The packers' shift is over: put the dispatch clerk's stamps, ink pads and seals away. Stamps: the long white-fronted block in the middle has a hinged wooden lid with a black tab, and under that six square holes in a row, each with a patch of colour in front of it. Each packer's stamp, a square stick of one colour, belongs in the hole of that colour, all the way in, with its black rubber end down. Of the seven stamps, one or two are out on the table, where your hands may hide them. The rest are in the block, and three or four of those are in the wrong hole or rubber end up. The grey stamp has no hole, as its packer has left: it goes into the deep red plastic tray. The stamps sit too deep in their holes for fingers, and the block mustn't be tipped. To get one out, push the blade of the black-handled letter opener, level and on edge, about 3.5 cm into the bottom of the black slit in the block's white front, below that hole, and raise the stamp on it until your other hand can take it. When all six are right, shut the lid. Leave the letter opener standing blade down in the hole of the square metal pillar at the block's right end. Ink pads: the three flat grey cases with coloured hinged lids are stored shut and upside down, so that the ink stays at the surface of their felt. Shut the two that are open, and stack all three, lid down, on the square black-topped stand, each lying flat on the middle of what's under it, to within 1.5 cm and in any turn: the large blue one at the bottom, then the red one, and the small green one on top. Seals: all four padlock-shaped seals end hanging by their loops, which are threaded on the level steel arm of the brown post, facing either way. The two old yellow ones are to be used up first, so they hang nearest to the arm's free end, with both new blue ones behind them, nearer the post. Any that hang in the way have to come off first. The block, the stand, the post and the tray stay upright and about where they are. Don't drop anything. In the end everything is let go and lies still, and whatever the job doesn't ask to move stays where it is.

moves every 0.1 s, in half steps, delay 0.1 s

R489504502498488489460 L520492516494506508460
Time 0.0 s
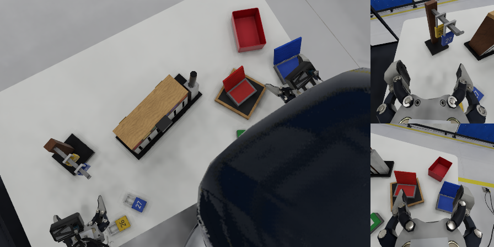C579 R569723341438534571572488568107e651668240 L436728248456539581589510544107e499671135

R478508507496474478460 L539482532489512519460
R472502512497470476460 L553476544490518522460
R471502514500470476460 L553476544488518521463
R470502511500470476460 L553476544487516523475
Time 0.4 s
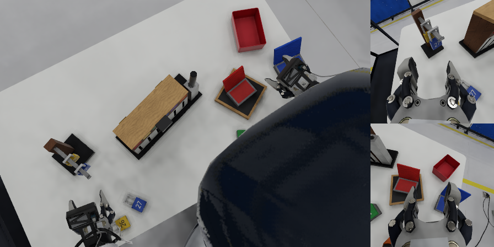C579 R565725341433546558557481580058e653667247 L443725253457540581590525535062e498671135

R474504513498470474460 L553476546489516524486
R474506513497470476464 L556480546490518522495
R474504513497470476478 L556480546490518522500
R475504515498470474494 L556484546487518523500
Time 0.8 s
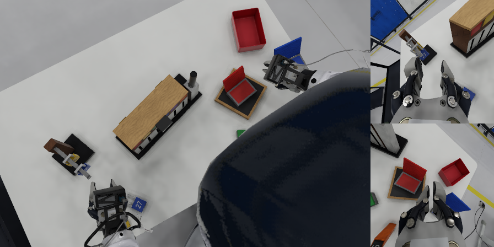C579 R559727343432560541533475591003e653665260 L453721262460540582587544521043e496672137

R473502518498472474500 L556486546487518523500
R473502518497472476500 L556488546489518524500
R471502517499470477500 L558490547489518524500
R473502518500472476500 L558490547487518523500
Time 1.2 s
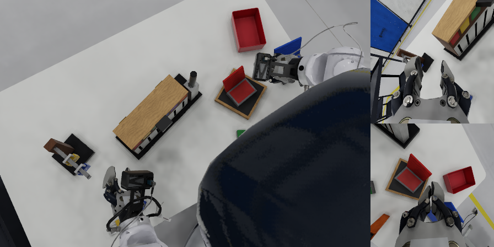C579 R554729344437574524507475596000e648665273 L463719270462542583579561505043e493674142

R473502518497472476500 L558488547488518521500
R470500518497470476500 L558490547490518522500
R468500519499472477500 L558496547487518523500
R467500516498472479500e447476570 L557504544487516523500
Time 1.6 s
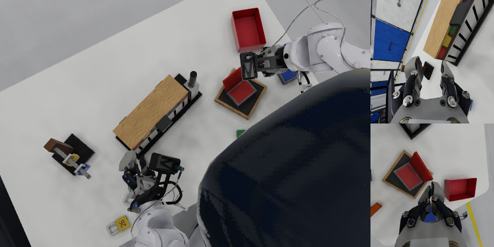C579 R549731346449585509481479596000e639664285 L474718279465544583567574489043e492678149

R468502514497472476500e444468571 L556502546489516524500
R475502522499470473500 L559506545487518523500
R469500520499470477500 L556506546487518523500
R467500516498472479500 L550510547487516523500
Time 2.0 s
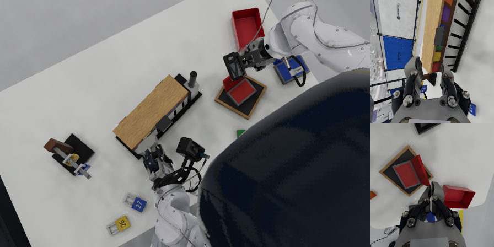C579 R543733347464593496458488590000e626658298 L485719288467546582551582474043e492682159

R477498523501470474500 L545514551488514521500
R481496531502470472500 L520522555492510512500
R477494530501470474500 L496530555
R485490529504482483500e408420531 L480494540493500493500
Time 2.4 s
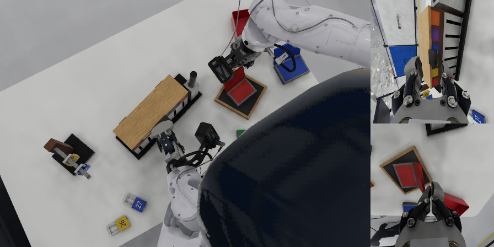C579 R538736347481597486439500579000e611642312 L491722298469548582538585465043e493684170

R495488528507492490500e454452514 L481456524486498485500
R502492518505498496500 L475428526486498481500
R501498506 L471426528486498478500
L461434532485498480500
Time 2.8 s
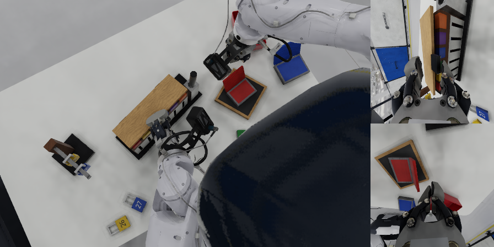C579 R536735350488598487434502575000e600632316 L487715303477563574549573453043e494684181

Re489480505 L461440536485498480500
Re487476505 L456450540485496480500
R499496504 L452460542483496479500e475478585
R496498499 L456478535481498478500e459472576
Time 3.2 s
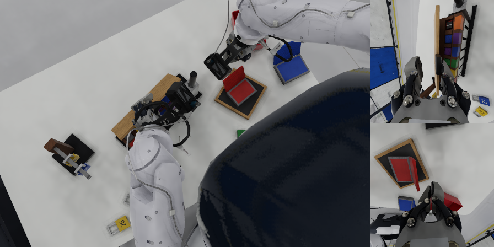C579 R537734351488598487434502576000e599630316 L482706309487574566559559445043e495683194

L457490531484500481500
L467504526482498480500
Re485478504 L471508524480498479500
Re483476503 L465512529480498479500e440450556
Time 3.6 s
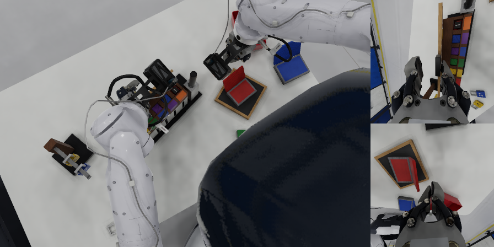C579 R536735350488598487435502576000e599630316 L475705315499584555567541438043e488677208

R504498505 L456514533480498479500
L451518532480500484500
L458516529483500486500e444430549
L469512517490500493500
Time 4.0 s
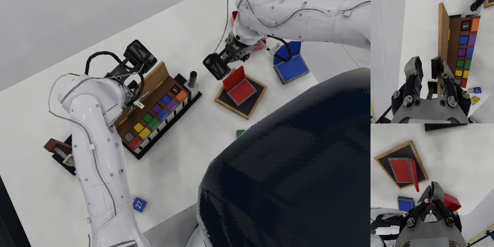C579 R536734350488598487434502575000e597627316 L469708322513589544572522434043e478666219

Re484480501 L481494499
Re482478502 L492482490
R501496506 L494476491e466488486
L494480491e460484484
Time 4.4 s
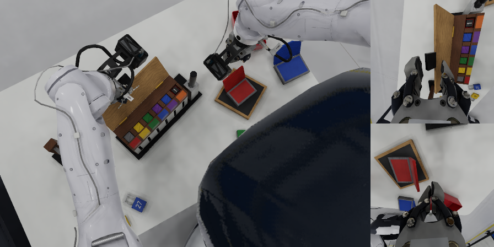C579 R537735350488598487434502575000e596625317 L466706322515590541573518434043e473661221

L491486492
L496486495
Re486484500 L496486495
Re483482500 L496484495e466480489
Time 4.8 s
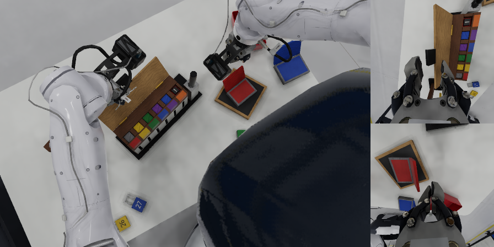C579 R536735350488598487435502576000e595625317 L465704320515590540572518433043e468659219

R502498504 L496486495e460474487
L489496495
hold
hold
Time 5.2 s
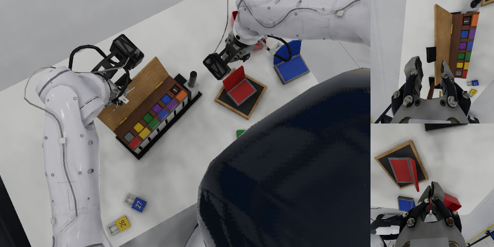C579 R536734351488598487434502575000e594623317 L464702320515590541572518434043e463656217

hold
hold
hold
hold
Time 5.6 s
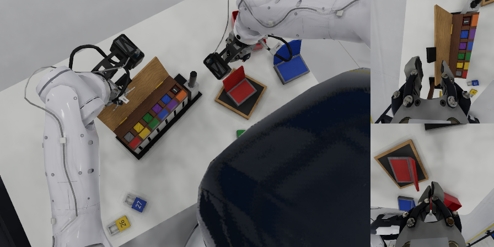C579 R537734351488598487435502576000e593623317 L464701320515590541572519433043e463656218

R494524491
R489548485
R508532471
R525502464
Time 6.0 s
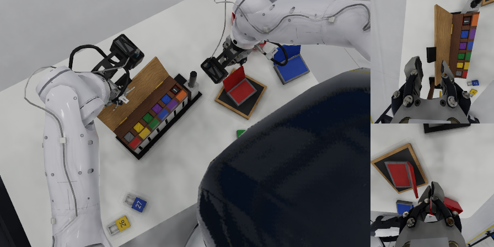C579 R535739348488598488434501575000e592625316 L464702320514590541572519433043e463656218

R534482465
R533476467
R535486463
R536494462
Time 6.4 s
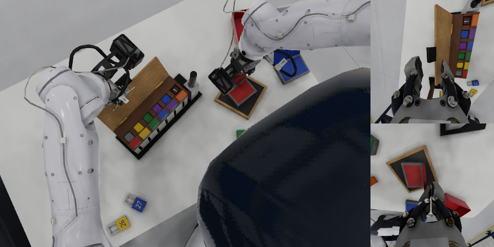C579 R541737341488598488434501575000e600621318 L464702320514590541572519433043e463656218

R538508463
R537518465
R532530468
R530538470
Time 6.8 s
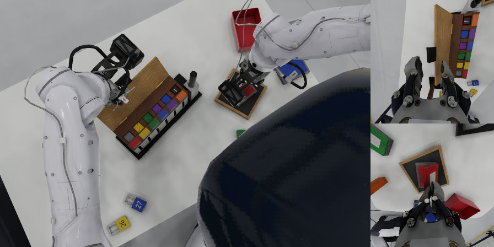C579 R547739334487598488434501575000e606619319 L464702320514590541572519433043e463656218

R522538479
R517534485
R508520496
R506508499
